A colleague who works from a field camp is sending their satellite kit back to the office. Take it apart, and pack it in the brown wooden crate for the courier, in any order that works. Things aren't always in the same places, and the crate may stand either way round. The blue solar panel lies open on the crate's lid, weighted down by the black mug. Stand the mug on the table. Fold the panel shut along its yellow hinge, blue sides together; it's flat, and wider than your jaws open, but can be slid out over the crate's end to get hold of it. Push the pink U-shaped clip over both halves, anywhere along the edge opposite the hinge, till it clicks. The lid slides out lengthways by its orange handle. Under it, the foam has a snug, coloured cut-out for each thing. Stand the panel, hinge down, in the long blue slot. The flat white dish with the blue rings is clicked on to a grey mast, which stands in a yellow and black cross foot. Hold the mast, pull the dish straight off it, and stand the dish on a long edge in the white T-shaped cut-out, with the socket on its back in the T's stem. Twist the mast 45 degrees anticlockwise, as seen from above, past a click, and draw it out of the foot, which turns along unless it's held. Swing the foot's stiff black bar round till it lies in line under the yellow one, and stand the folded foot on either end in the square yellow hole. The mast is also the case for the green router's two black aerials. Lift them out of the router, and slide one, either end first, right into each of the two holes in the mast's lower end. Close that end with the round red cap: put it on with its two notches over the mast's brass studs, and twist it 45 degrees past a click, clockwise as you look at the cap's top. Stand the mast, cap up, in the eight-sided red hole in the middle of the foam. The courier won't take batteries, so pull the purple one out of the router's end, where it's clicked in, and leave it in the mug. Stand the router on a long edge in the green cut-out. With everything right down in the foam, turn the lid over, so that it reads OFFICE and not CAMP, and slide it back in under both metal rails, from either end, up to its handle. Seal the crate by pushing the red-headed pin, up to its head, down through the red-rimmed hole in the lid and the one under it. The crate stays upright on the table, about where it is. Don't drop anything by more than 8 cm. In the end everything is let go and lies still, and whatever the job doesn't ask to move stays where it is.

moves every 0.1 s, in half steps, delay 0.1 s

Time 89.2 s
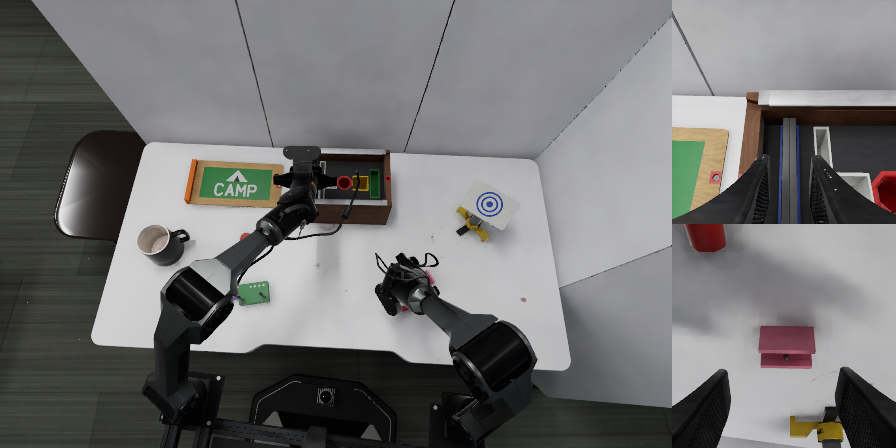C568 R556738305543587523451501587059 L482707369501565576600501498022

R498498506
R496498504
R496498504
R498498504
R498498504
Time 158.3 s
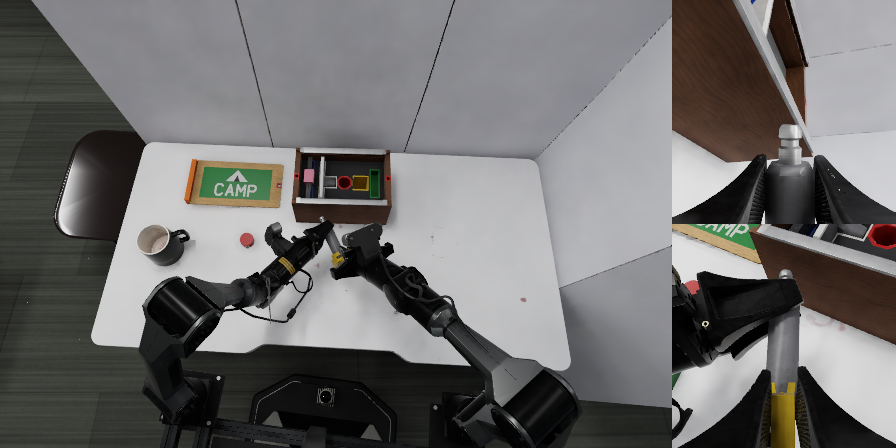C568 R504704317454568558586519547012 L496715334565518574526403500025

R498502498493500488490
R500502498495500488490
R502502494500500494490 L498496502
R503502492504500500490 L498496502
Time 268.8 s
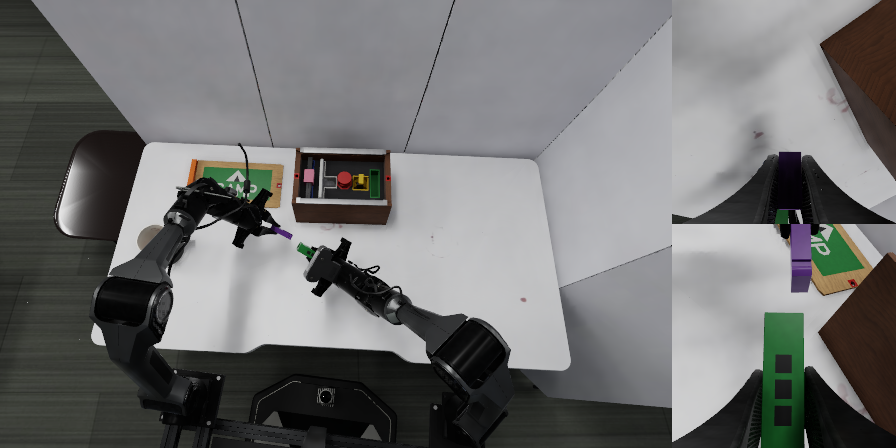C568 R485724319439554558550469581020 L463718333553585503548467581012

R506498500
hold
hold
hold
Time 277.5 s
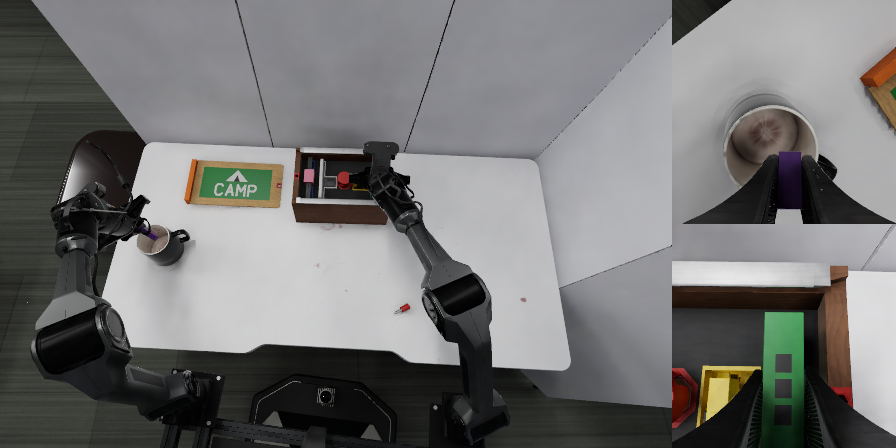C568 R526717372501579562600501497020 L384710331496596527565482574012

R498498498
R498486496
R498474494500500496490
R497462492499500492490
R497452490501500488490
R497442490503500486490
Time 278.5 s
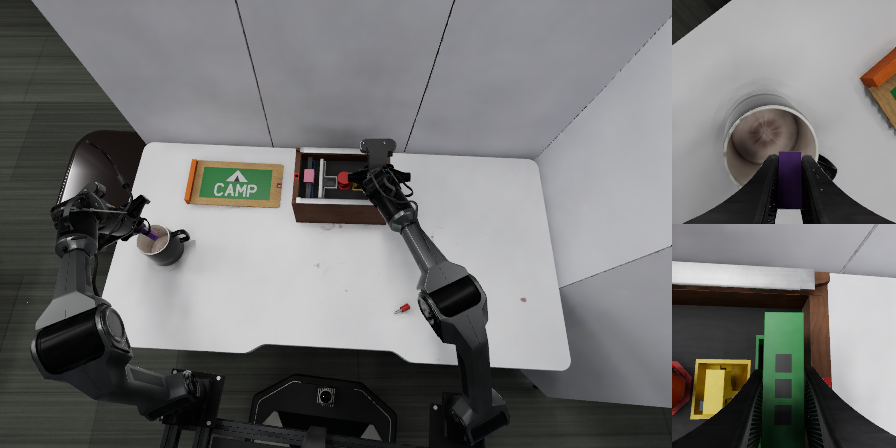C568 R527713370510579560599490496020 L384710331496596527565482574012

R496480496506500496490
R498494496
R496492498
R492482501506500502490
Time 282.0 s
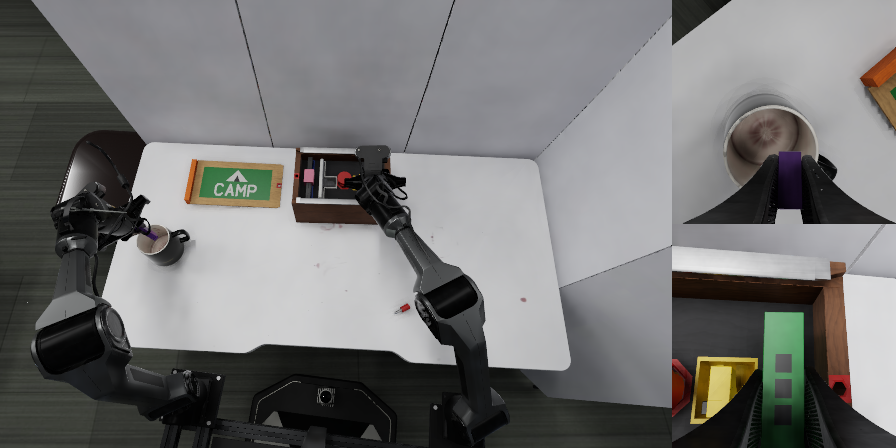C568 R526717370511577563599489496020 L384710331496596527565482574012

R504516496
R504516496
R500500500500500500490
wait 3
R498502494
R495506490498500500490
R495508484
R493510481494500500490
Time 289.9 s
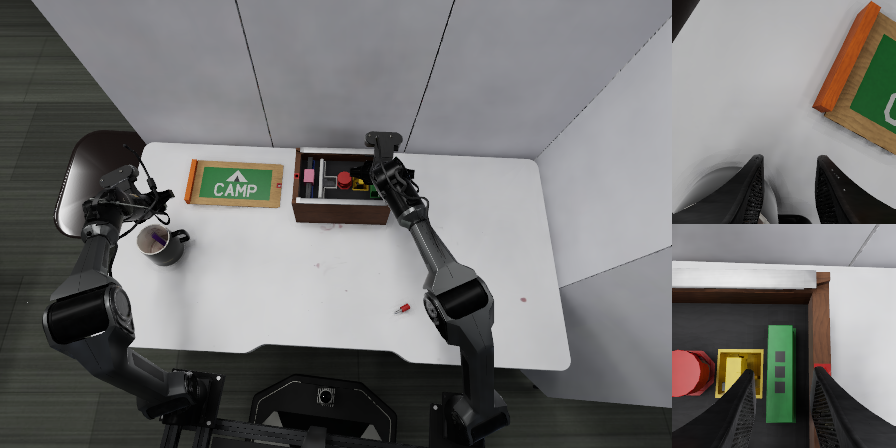C568 R527706368502583556600500497030 L390721352496589545594488532030

L534540584521558535500
L532542576518552533500
L521542567514536523500
L512542559509522515500
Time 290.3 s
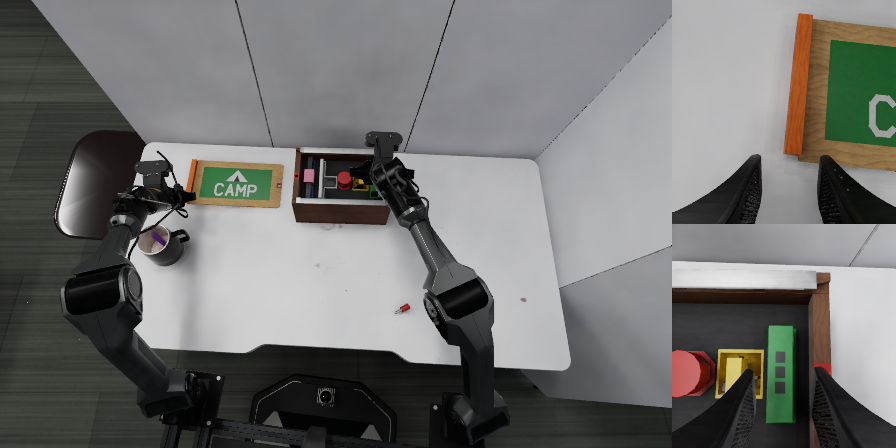C568 R527706368502583556600500497030 L395729362497585553600501504031

L505522540507510508500
L500502524504504504500
L499490514
L497486510
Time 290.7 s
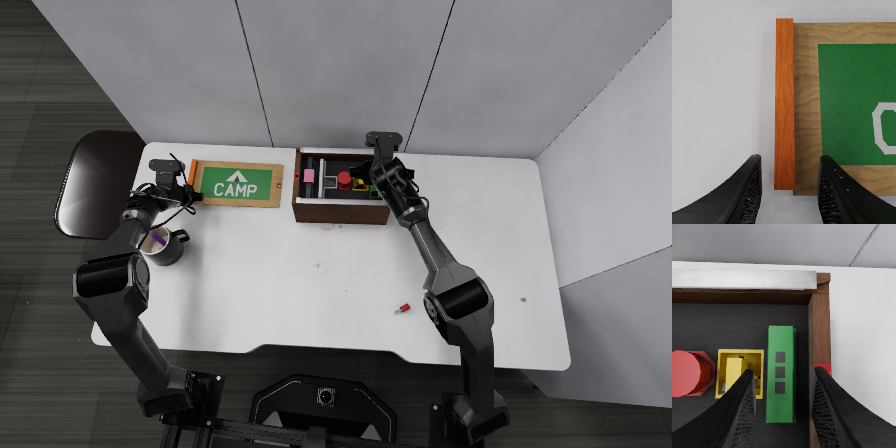C568 R527706368502583556600500497030 L396735367498584554600505497031

L499488508
L499490508
L498490506
L498494504
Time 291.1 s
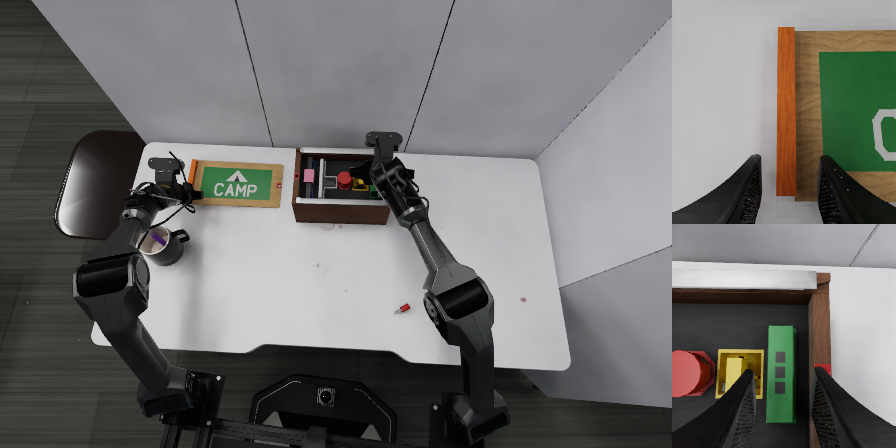C568 R527706368502583556600500497030 L396734368497583555600505497031

hold
hold
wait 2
L501512508
L499524518
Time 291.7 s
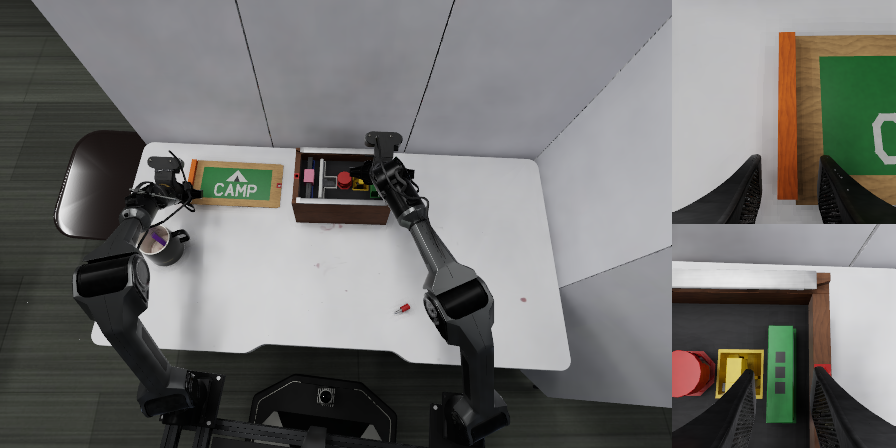C568 R527706368502583556600500497030 L396734369497583556600506497031

L500534524
L500540526
L498540528
L498538530
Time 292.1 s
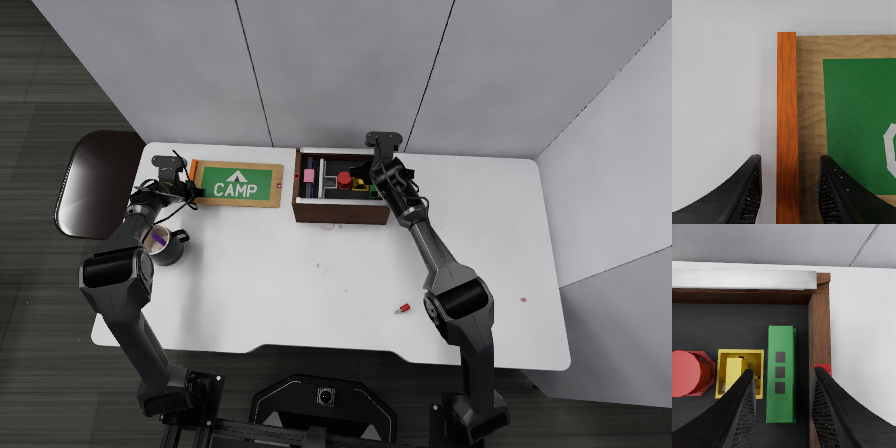C568 R527706368502583556600500497030 L396739372497583555600506496031

L499524520
L501512510
L500504504
hold
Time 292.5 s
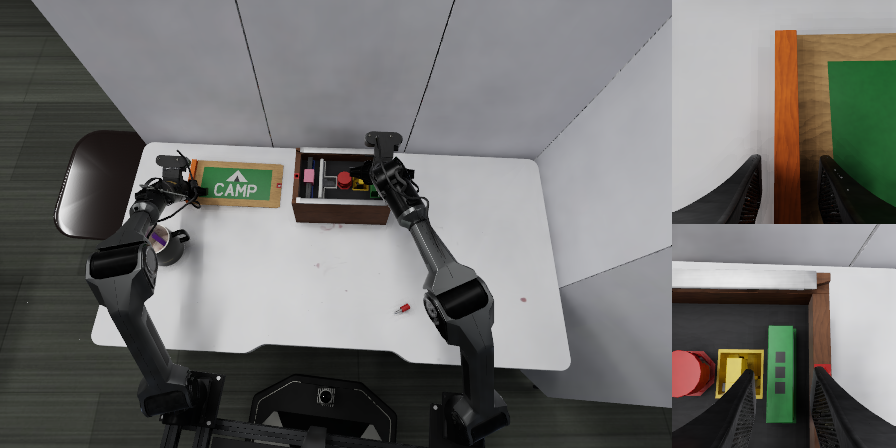C568 R527706368502583556600500497030 L396743375498583555600506496031

hold
hold
L500500502502500500468
L500500500502500500468
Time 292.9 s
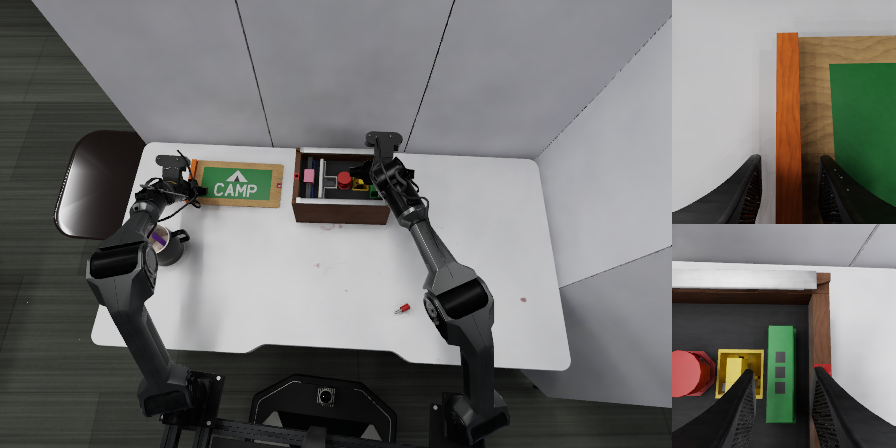C568 R527706368502583556600500497030 L396743375497583556600506496024

L500500500500500498484
L500502500500500500487
L500502498500500500487
L500500498500500500487
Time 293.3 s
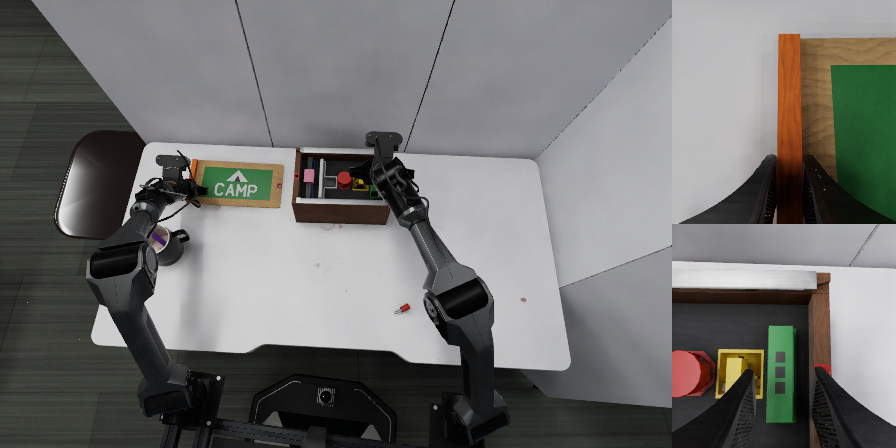C568 R527706368502583556600500497030 L396743376497583556600506496014

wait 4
R498494474488506523500 L500474498
R498490446476514548500 L502446498500498498490
R496490422465516565500 L508408499504498498490
R501494412459516571500 L512374503512496497490
R503504402459512571500 L520348504520494499490
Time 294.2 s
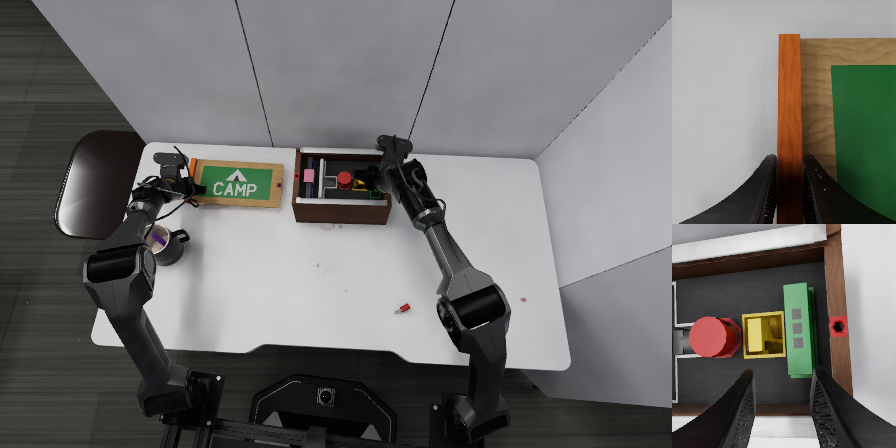C568 R525705359484588545596524489030 L396737374498583555600505496014

R502510394459510573500 L528338504526494498490
R501508386465512575500 L540336493530494496490
R503504381470514576500 L549338484530494494490
R499494384475518574500 L558342474531494490490
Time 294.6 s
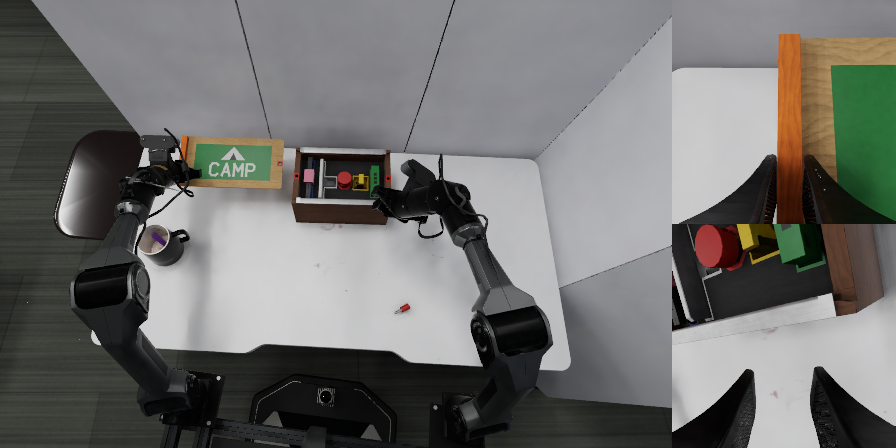C568 R527706339451583527578555472030 L401712375497575566600505499014

R496486390479520574500 L562342467535492487490
R485480411487520565500 L569348457537494481490
R481478427492520559500 L573350452538494477490
R467488460497514540500 L582358442538496471490
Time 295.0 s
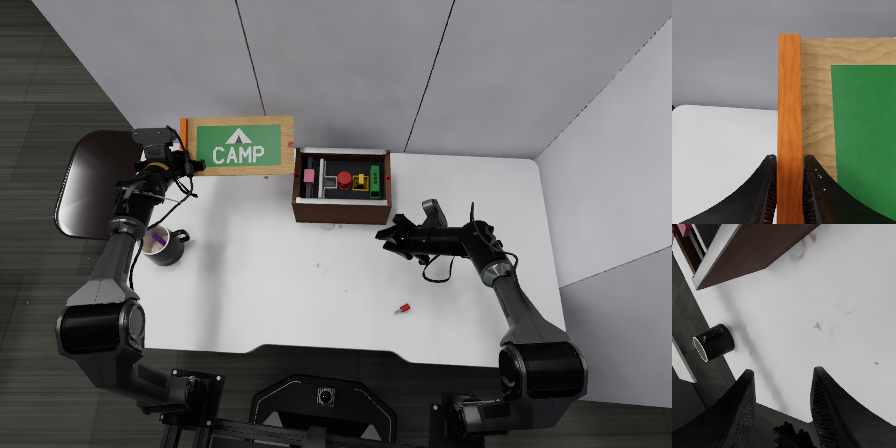C568 R526706321427562527548576455030 L412689369499563578600498502014

R457498485500508526500 L589366433538496465490
R468500500501502514500 L595382423535498459490
R482500501501500508500 L598392416533500453490
R492504501 L604412410528504444490
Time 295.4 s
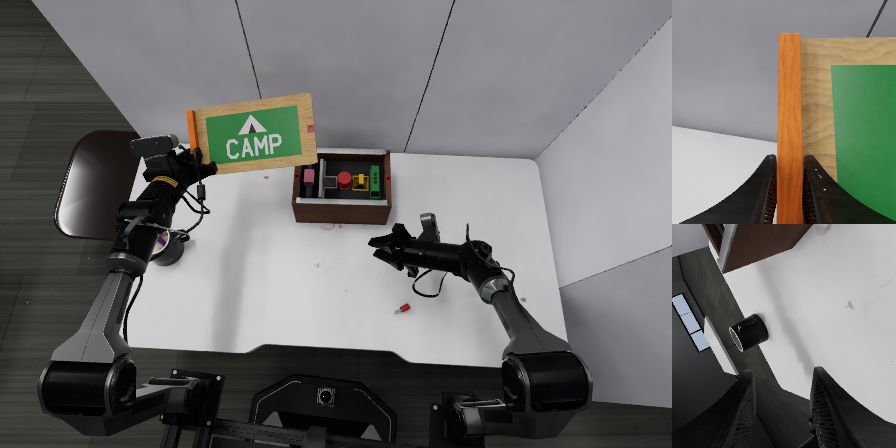C568 R521704318420552531534581453030 L428671357509548588598480501014

R496506500 L607426406525508436490
R496508500 L607448402519510430490
R496508500 L607464402512512423490
R498506498 L605482404502514418490
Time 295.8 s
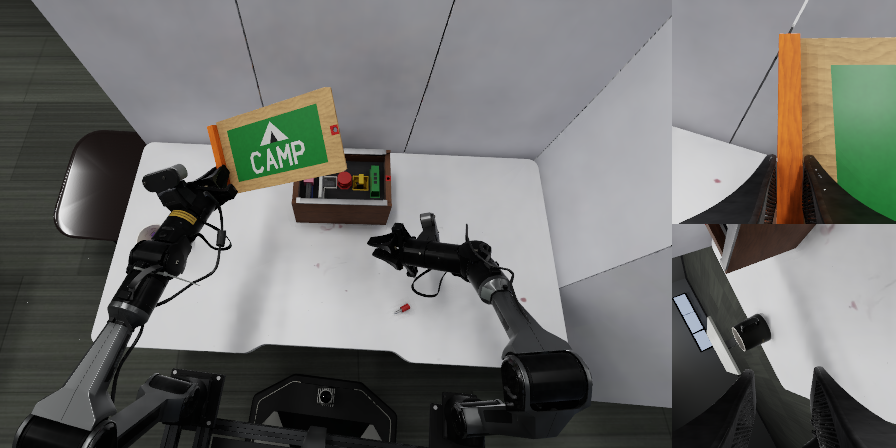C568 R521704318420551532534582453030 L446664341527533591586450493014

R498504498 L601494406494516416490
L596508411486516417490
L592518415480518417490
L588528421472518422490
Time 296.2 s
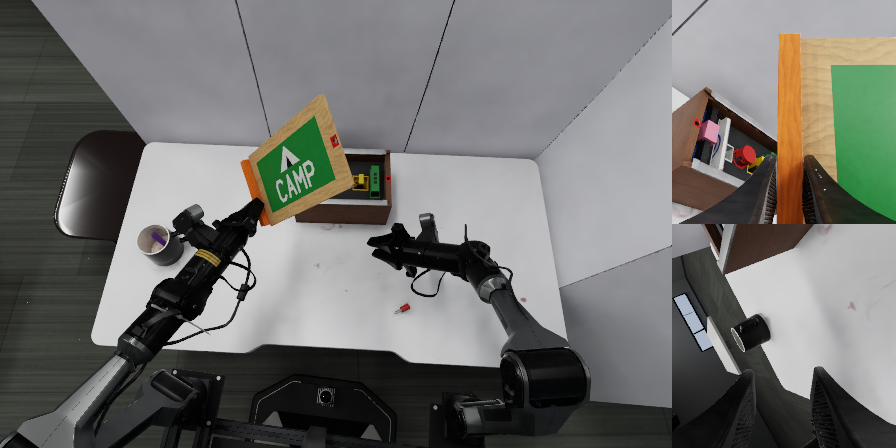C568 R521705318420551531533581452030 L464668325546524586555417493014

L589534427468518424490
L588540437463514429490
L590550445457510431490
L594562463453504435490
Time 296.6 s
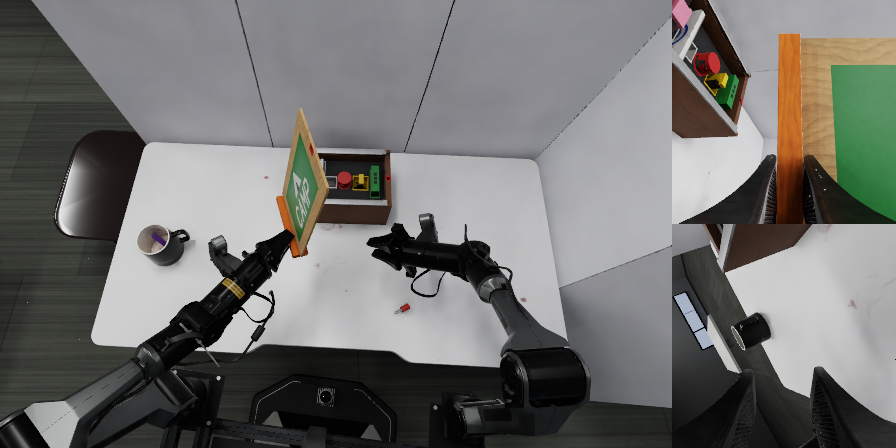C568 R521705318420551531533581452030 L479677312562519576518402510014

L595568477451500439490
L596574495456492445490
L599580507458486451490
L598586527469480458490
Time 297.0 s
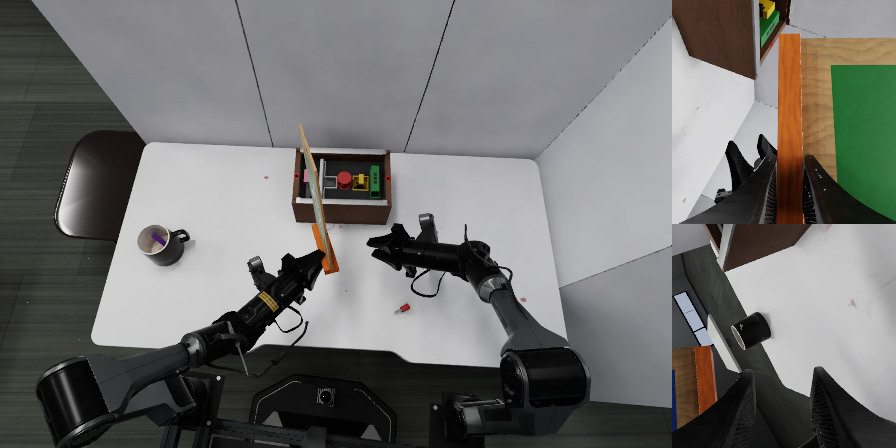C568 R521705318419551531533581452030 L495693307566522571488409539014

L598586545479476463490
L565548535492482475490
L534510520501492484490
L515484509505498492490
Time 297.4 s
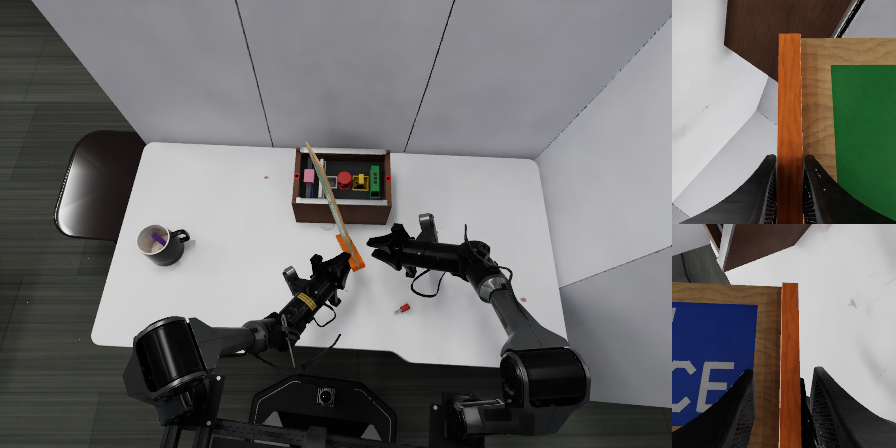C568 R521705318419551531533581452030 L507709312561524576470418550014

L512478505506500494490
L510480505506500496490
L510482503506502496490
L508486501506502498490
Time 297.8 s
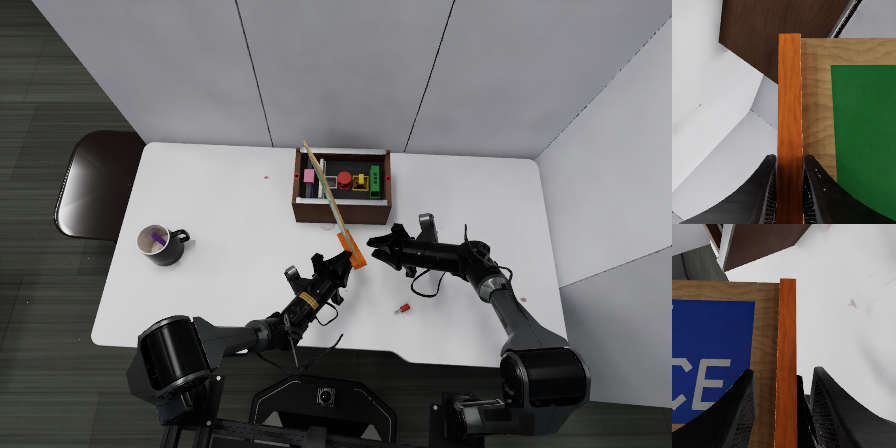C568 R521705318419551531533581452030 L508708313560522577468419549014

L506492502
L506496500
L504498498
hold
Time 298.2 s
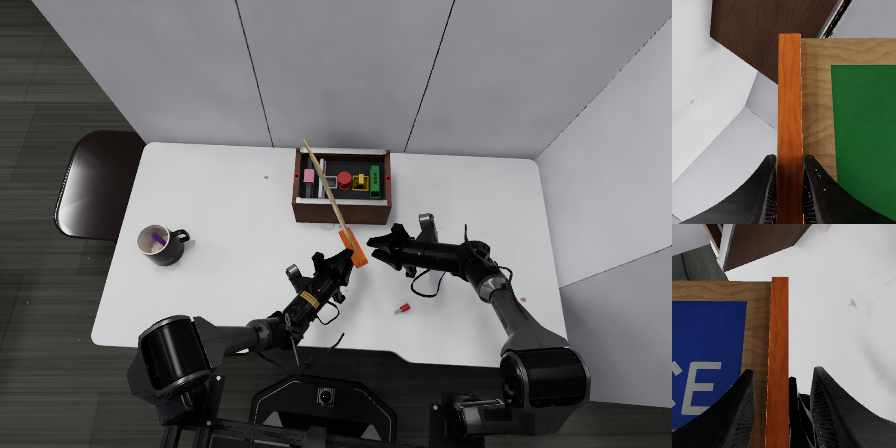C568 R521705318419551531533581452030 L509707313561520577467418547014

hold
hold
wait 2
R488506505
R477514510
